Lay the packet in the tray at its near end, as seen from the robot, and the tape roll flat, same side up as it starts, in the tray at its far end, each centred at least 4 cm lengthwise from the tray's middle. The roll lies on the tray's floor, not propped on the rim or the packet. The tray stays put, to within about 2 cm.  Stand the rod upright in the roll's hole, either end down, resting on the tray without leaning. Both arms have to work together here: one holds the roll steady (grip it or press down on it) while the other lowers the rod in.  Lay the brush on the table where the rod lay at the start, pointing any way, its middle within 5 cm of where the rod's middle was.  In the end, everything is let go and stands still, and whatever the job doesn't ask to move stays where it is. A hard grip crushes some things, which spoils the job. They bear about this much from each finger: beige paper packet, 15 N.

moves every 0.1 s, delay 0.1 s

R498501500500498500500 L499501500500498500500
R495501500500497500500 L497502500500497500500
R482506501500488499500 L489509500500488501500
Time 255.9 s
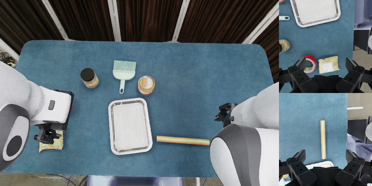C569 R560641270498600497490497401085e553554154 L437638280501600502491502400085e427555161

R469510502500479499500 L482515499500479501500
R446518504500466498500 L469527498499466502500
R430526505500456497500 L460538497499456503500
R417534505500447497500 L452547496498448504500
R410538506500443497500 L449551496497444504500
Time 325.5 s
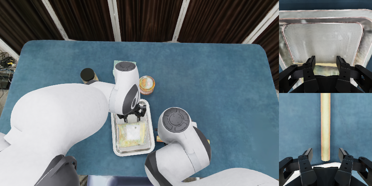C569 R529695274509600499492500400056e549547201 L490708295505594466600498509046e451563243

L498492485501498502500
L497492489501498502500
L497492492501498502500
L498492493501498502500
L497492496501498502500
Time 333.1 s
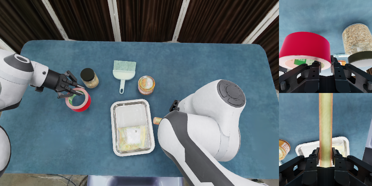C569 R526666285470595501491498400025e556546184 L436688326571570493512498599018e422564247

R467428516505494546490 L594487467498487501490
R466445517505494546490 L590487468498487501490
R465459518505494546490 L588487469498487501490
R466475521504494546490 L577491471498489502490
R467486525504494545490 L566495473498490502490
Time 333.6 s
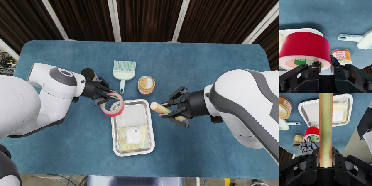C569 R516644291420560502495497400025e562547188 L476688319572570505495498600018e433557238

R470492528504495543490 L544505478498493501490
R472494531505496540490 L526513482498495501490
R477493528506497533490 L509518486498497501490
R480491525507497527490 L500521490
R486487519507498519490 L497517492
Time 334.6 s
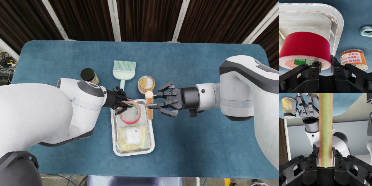C569 R506647300401514497502494400025e554552219 L488696314570571507489501599018e439559240

R498480504507501506490 L500496499
R499486501504501504490 L500496498
R500491500503501502490 L500496498
R500495498 L500496498
R499497497 L500496498
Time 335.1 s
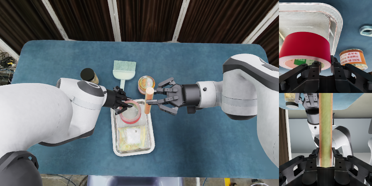C569 R506642302400509499501500400025e554552219 L488696314570571508489500599018e439559240

R499499497 L500496498
R499501497 L500497497
R499502497 L500498497
R499502498 L500499496
R499502499 L499500496
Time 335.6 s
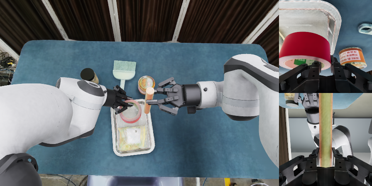C569 R506641301400508499501500400025e555552218 L489695315570571508489499599018e440558239

L499501496
L499500497
hold
hold
hold
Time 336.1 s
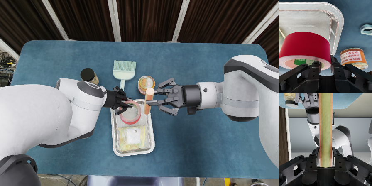C569 R506641301400508499501500400025e555552218 L488695314570571508489500599018e440558239

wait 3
L500502500
L500503500
R493500500 L501508500
R488500500 L501512501
R475502499499500501490 L501517501
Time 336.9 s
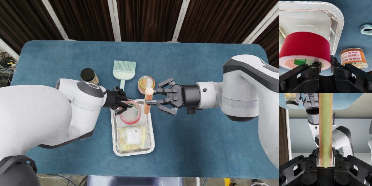C569 R505641301400509499501500400025e554552218 L488695313570571508488500599018e440558239

R464504498 L501522501
R460509497 L501522502
R460514496500499501490 L501521503
R472517497 L502517504
R483520499 L502514506
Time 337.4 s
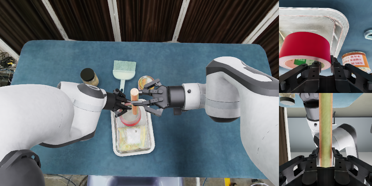C569 R491643300400507499501500400025e551552218 L488699312570571508488501599018e440559241

R494520502 L502512508
R499519505 L502512508
R501517506 L502513508
R500514505 L502513508
R500511505 L502513508
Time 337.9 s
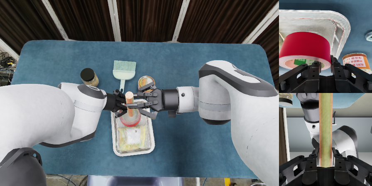C569 R489646299400507500500500400025e550552219 L488700312570571508488501599018e440560241

R500510505 L502513509
R500509505 L502512509
R500509505 L502511508
R500508505 L502509506
R500506505 L502505504
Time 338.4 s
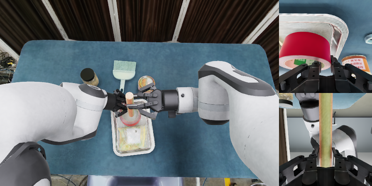C569 R489648300400508500500500400025e550553220 L488702313570571508489500599018e440561243

R500502505 L501503501
R500499503 L500503499
R500498501 L500503499
R501497500 L499503499
R501497499 L499503499
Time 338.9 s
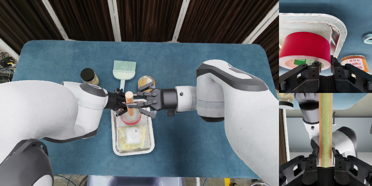C569 R489649301400507499501500400025e549554223 L489702314570571508489500599018e441562244

R502498499 L499503499
R501498498 L499503499
R501499498 L499503499
R500499498 L499503499
R500499498 L499502499
R500499498 L499502499
R500501498 L499503499
R500503499 L499503499
R500511500 L499502499
R500519500 L499502498
R500529502 L499502498
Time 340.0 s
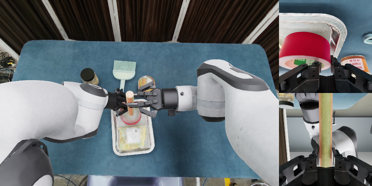C569 R489649301400507499501500400025e548554224 L489702314570571508489500599018e441562244

R500535504500500501490 L499502498
R499536506 L499502498
R499534507 L499502498
R499526508 L499502498
R499519508 L499502498
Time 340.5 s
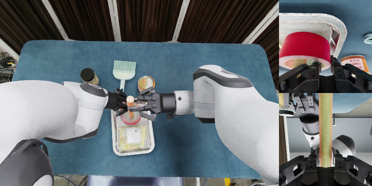C569 R489660301400507499501500400025e546558230 L489702314570571508489500599018e441562244

R499513507 L499502498
R499510507 L499502498
R498509506 L499502498
R498510505 L499502498
R498509505 L499502498
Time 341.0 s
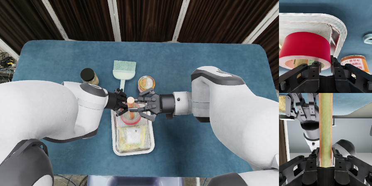C569 R489663301400507499501500400025e545561233 L489702314570571508489500599018e441562244

R498508505 L499502498
R499505502 L499502498
R500503500500500500490 L499502498
R500502500 L499502498
R500502500 L499502498
R500502500 L499502498
R500502500 L499502498
R500502500 L499502498
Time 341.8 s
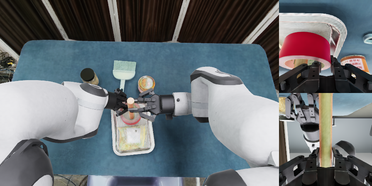C569 R489665301400507499501500400025e545561234 L489702314570571508489500599018e441562244

R500503500 L499502498
R500503499 L499502498
R499503499 L499502498
R499503499 L499502498
R500502499 L499502498
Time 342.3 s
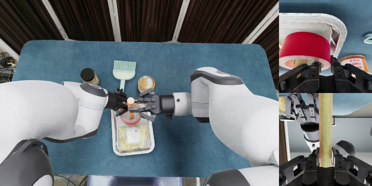C569 R489665301400507499501500400025e545561235 L489702314570571508489500599018e441562244

L499502498
L499502498
L499502498
R500502499 L499502498
R500502499 L499502498
R500504499 L499502498
R500505499 L499502498
R500505500 L499502498
R500504500 L499502498
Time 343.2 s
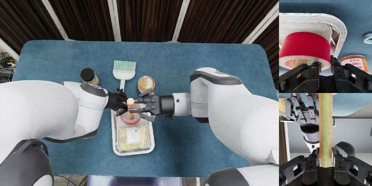C569 R489666301400507499501500400025e545562235 L489702314570571508489500599018e441562244

R500503500 L499502498
R500503500 L499502498
R500503500 L499502498
R500503500 L499502498
R500503500 L499502498
R500503500 L499502498
R500503500 L499502498
R500503500 L499502498
R500503500 L499502498
R500503501 L499502498
R500503501 L499502498
R499503501 L499502498
R499503500 L499502498
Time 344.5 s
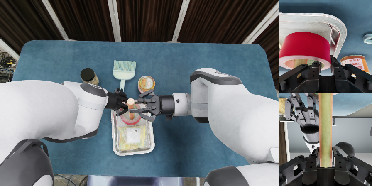C569 R489666301400507499501500400025e545562235 L489702314570571508489500599018e441562244

R499503500 L499502498
R500503500 L499502498
R500503500 L499502498
R500502500499500500540 L499502498
R501500500499500500540 L499502499
R501500500499500500540 L500501499
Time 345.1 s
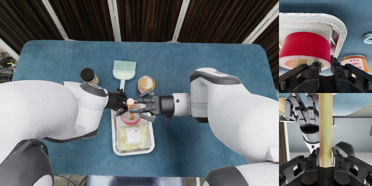C569 R489666301400507499501500400029e545562236 L489702314570571508489500599018e441562244

R501498500500500500532 L500500500
R503493502501500500520
R504488503501500500508
R518485503 L500500500499500500515
R532484503 L500499500499500500515
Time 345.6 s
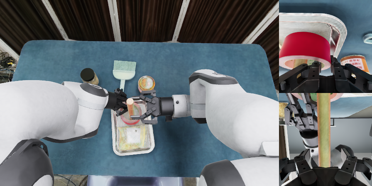C569 R490669300400508498501499400066e545563238 L489702314570571508489500599018e441562244

R549483503 L500499500499500500515
R561480504 L501497501500500500507
R553481508501500501500 L500496502
R540484513501498500500 L499496501
R517492525501490493500 L497491501
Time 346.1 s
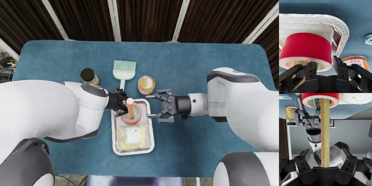C569 R509668302400509499501500400066e550564239 L489703314570571508489500599033e441562245

R500499535501482487500 L494487501
R490505550503470477500 L488475500
R485510561506462468500 L481463499
R483513570512457462500 L475454497
R483515576517454459500 L473449493
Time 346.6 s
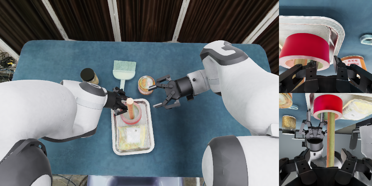C569 R509672315413536467537503407066e546573247 L486700316569572508489499599033e439561243

R484517578523454461486 L467452486
R485517579528454463486 L462459481
R481518574533454467487 L448462477498500498500
R477517570537454472500 L437464475498500497500
R468515554539456479500 L428463474498500497500
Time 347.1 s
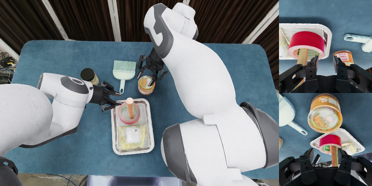C569 R502684339469581450585501448052e532591257 L471690317569572509488498599033e434555235

R461510540539458484500 L424462474498500497500
R458503521532467490500 L431462474
R459497505526476493500 L439464475
R466491495516487497500 L459469477
R473487490510494499500 L474475479
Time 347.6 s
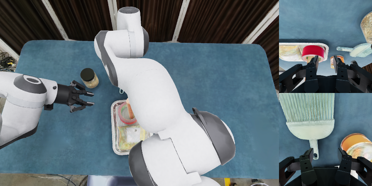C569 R483698347498597477600499491052e517596254 L442681313569572510487499599033e426552228

R483480491506499500500 L490480481
R488476496505501501500 L500484483
R494473499504502501500 L504486484
R497472501504503501500 L505486485
R499471501504503501500 L505486485
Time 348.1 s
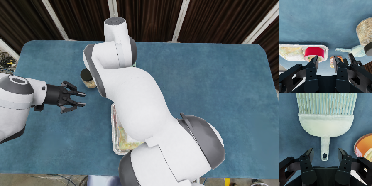C569 R477701344500598479600499495052e513596251 L438680312569572509488499599033e424551226

R499471502504503501500 L504487487
R499471502504503501500 L502489490
R499471502504503501500 L501493493
R499472500503503501500 L500497497
R499475499503503501500
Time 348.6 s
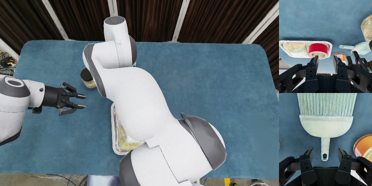C569 R477699345500598480600499495052e513595250 L439676309570570508488500599033e424550222

R499480499502503501500 L500503502
R499488499 L500503503
R500495500 L500503503
R501502501 L500503503
R501505503 L500503503
